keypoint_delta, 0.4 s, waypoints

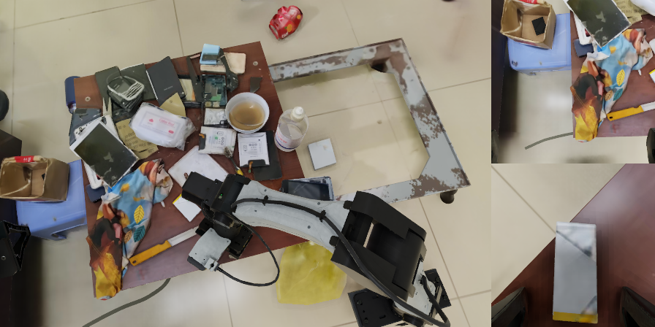R -50 753 54, -20 91 -37, -85 3 52, 62. L -358 453 37, -9 89 44, 97 -1 24, 98. Camera 768, 1 95 32, 100 -1 0

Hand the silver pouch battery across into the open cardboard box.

R497503503504499498497500504 L500500500
